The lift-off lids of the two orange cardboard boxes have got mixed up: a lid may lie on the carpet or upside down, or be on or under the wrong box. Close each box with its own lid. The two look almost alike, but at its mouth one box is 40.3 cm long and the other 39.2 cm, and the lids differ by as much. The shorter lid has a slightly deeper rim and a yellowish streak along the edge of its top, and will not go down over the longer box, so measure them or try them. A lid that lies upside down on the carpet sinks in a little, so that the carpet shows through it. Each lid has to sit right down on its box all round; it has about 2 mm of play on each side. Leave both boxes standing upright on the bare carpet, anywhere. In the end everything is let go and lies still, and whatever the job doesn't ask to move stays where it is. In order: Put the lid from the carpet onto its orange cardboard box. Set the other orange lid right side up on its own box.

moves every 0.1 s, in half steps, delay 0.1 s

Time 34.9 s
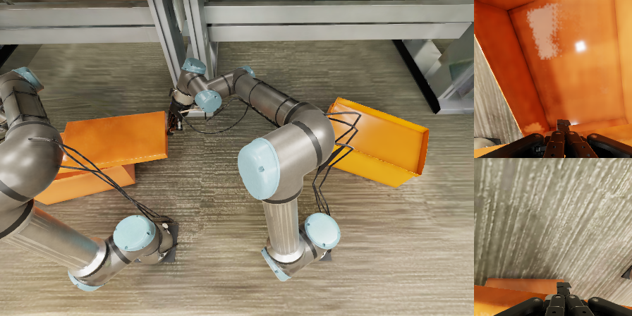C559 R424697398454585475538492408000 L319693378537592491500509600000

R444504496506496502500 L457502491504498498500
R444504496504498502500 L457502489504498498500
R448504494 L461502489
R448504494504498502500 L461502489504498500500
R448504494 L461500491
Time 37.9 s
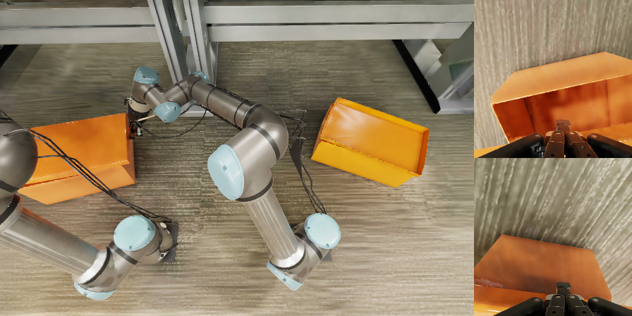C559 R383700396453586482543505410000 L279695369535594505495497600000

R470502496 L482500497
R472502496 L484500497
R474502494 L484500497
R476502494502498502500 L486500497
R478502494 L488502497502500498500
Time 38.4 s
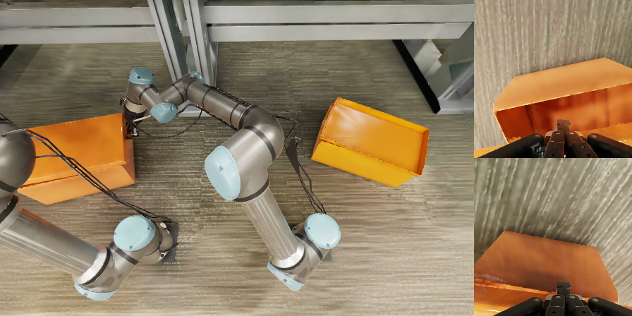C559 R380700396453587483543506410000 L276696368534594506494496600000

R480502495 L490502497
R480502495 L492502499
R482502495 L492500499
R484502495 L494500500
R484502495 L494500500
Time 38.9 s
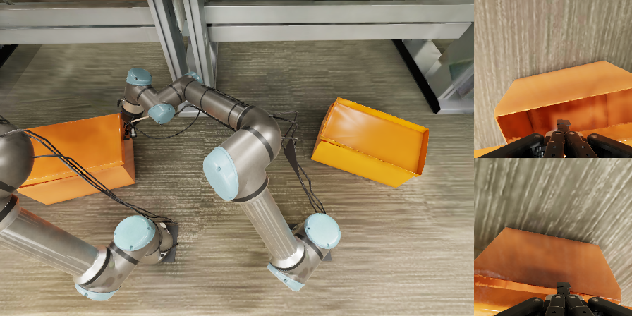C559 R378701396453587484544507410000 L275696367535594506494495600000

R486502495 L496500500
R486502497 L496500500502500500500
R486502497 L496500500
R486502495 L496500502
R486502495 L496500502
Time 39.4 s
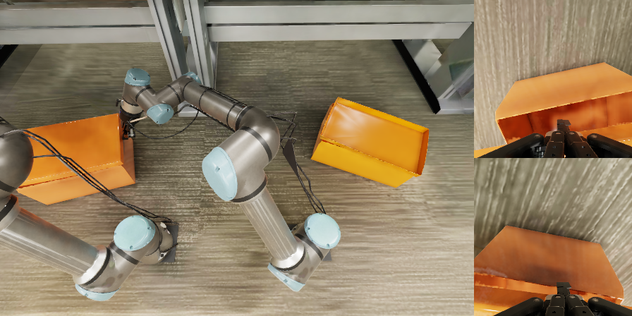C559 R377701396453587484544507410000 L273696367534594507494495600000

R486502495502498500500 L496500502
R486502495 L494498502
R486502495 L494498500
R486502495
R490502495
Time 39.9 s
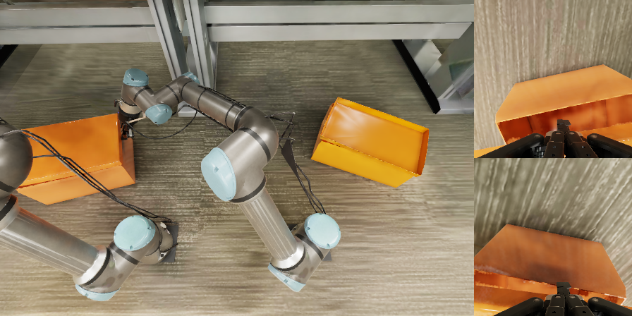C559 R376701396453587484544508410000 L272696367534594507494495600000

R492502495
R492500495
R494500496
R494500496 L504500502
R494502496 L504500502
R494502496 L504500502
R494502496 L504500502
R494514496 L504512502
R496526496 L504524504
R496526496 L504524504
R496534496 L506530504
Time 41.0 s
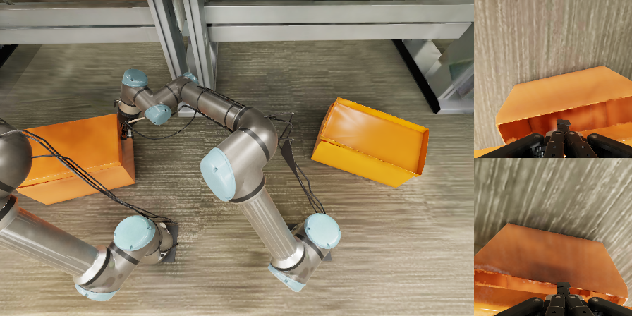C559 R375702396453587485544508411000 L271697367534594507494494600000

R496540496 L506534504
R496534498 L506528504
R492532495498500502500 L502528504
R488530495 L498526504
R480522493 L490520501
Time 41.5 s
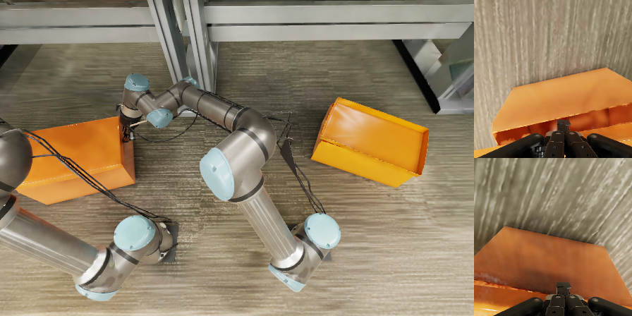C559 R375706396453587485544508411000 L271701367534594507494494600000

R473516490 L482514497
R473510490 L480508499
R472504494 L480502501
R478502502 L487502509
R481502509 L491500515
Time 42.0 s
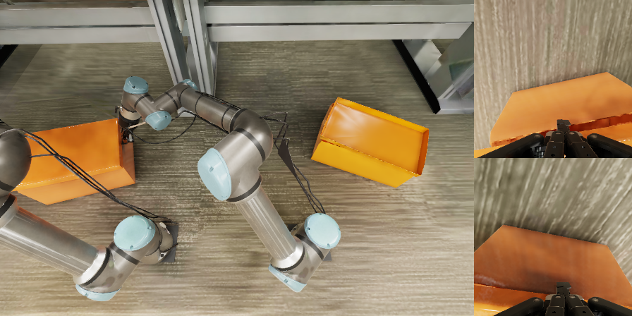C559 R372708395452587484544508410000 L269703367534594507494494600000

R485502515 L494500522
R489502519 L498500526
R491502515498498500500 L500504522498500498500
R493504510 L503508516
R496506504494498496500 L503518510494500494500
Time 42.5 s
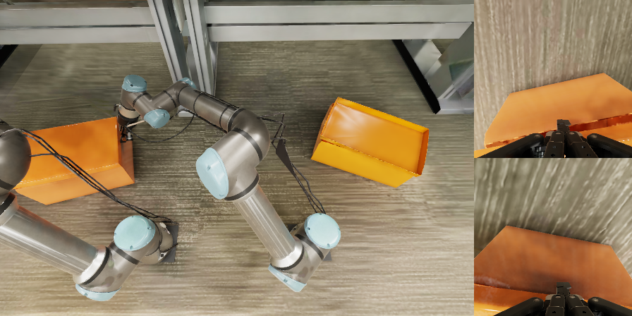C559 R371709398453587484544507410000 L267704369534594507494495600000

R496508498492498493500 L506526506493500491500
R498510496491498491500 L506532504491500489500
R498510496491500491500 L506536502491500489500
R498512496492500493500 L506534502493500489500
R496514496492500493500 L506532502493500491500
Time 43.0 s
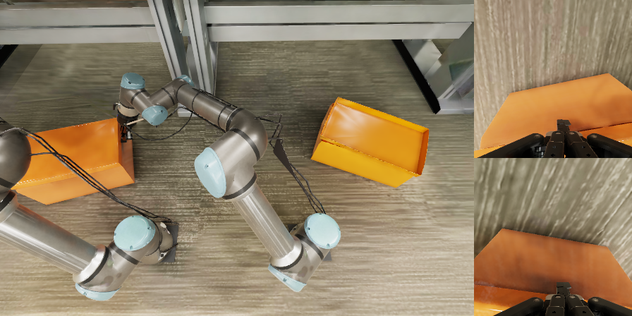C559 R371710398456588481544503410000 L267707369538593504494498600000

R496518496494500496500 L506528502494500494500
R496520496 L506524502
R498516498 L504518502
R498512498 L502512502
R506512498 L496510502
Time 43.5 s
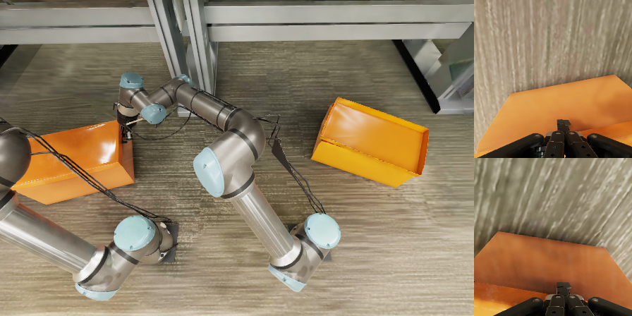C559 R371711398458588479544500410000 L267711369540592502494501600000

R512508501 L490504499
R518500501 L482496497
R524490506 L476486496
R522476506 L480482495
R518466503 L486482495
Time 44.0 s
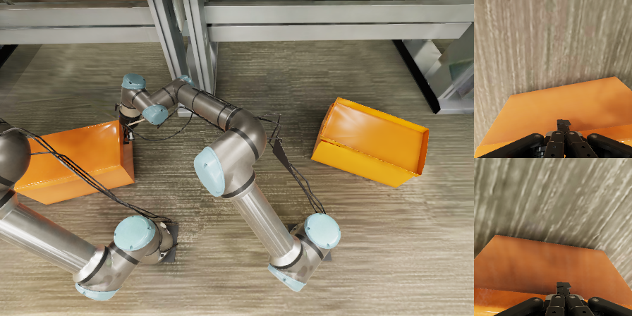C559 R373712398458588478544499410000 L266712369541591501494501600000

R514460501 L492482497
R512454501 L494482498
R510452501 L496482498
R508452501 L498482500
R516456501 L498482500
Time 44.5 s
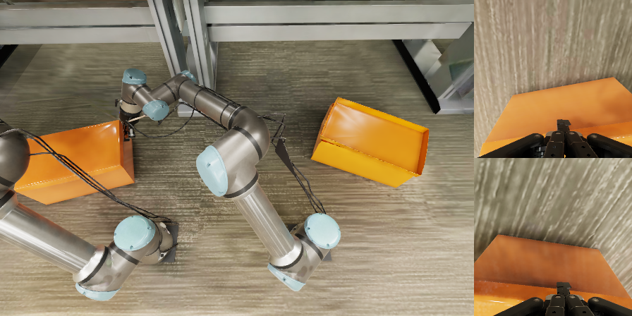C559 R375706398458588478544499410000 L265709369541591501494501600000

R522460500 L498482500
R530462500 L498482500
R534466499 L498482500
R538468497 L498482498
R538468497 L498482498
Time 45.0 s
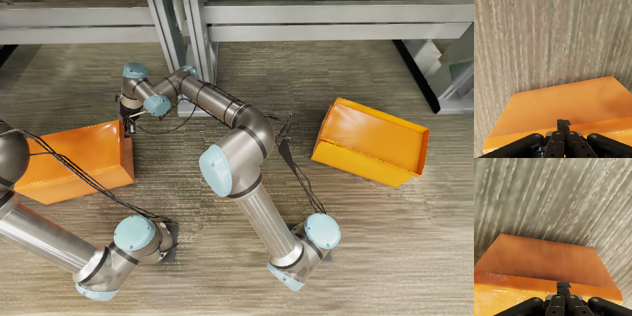C559 R379701398458588478544499410000 L264707369541591501494501600000

R534474497 L498484498
R534474497 L500484500
R536474497 L504484500
R538474497 L506484500
R538472497 L508484501
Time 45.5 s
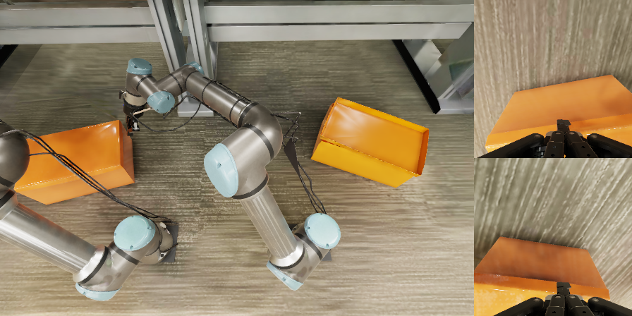C559 R384696398458588478544499410000 L265705369541591501494502600000

R538472497 L508482503
R538474497 L510484503
R536476499 L508486503
R528482498 L508488503
R526482498 L506488502
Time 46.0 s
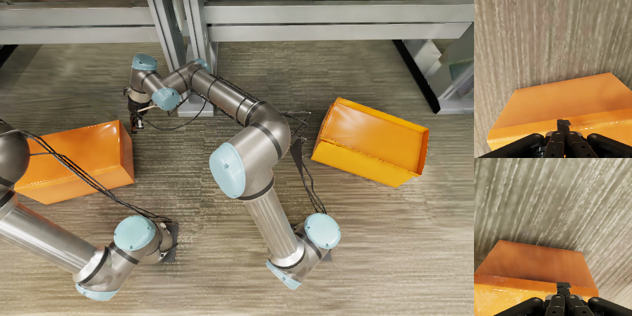C559 R390692397458588478544499410000 L265703369541591501494501600000

R524484498 L506488502
R522484498 L506490500
R522484500 L506490500
R520486499 L506490500
R520486499 L506490502
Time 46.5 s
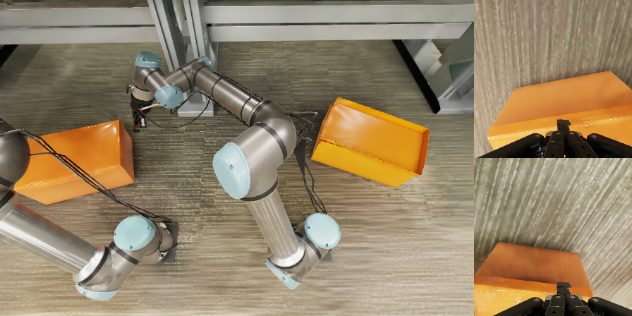C559 R393690397458588478544499410000 L266702369541591501494501600000

R518488499 L506490502
R516488499 L506490502
R514490499 L506492502
R514490499 L506492502
R512492499 L504492500
